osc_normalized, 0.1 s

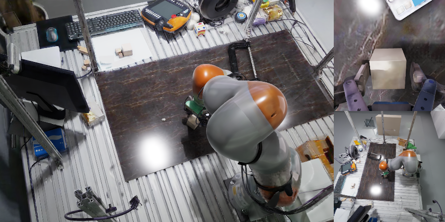R 408 120 42, 0 0 -100, -86 -51 0, 65. Camera -88 536 1349, 40 -20 -89, -32 -94 7

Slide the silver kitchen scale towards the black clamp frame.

[0.000, 0.001, 0.039, 0.000, 0.000, 0.000, -0.62]
